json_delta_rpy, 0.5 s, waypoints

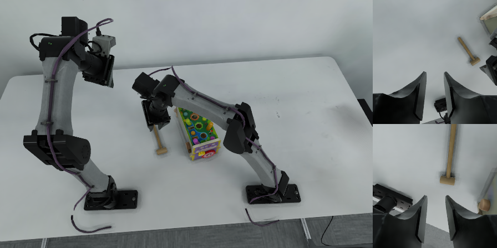R 245 136 152, 16 33 -93, 31 -91 -28, 31. L 343 284 306, 48 -19 -86, -35 -94 1, 29. Camera -182 12 898, 50 0 -86, -3 -100 -2

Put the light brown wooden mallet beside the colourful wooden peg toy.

{"right": {"position": {"x": -0.2, "y": 0.2, "z": -6.1}, "rotation": {"roll": -0.8, "pitch": 0.7, "yaw": -0.1}, "grip": 0.37}, "left": {"position": {"x": -0.1, "y": 0.3, "z": -0.5}, "rotation": {"roll": 0.2, "pitch": -0.1, "yaw": 0.3}}}
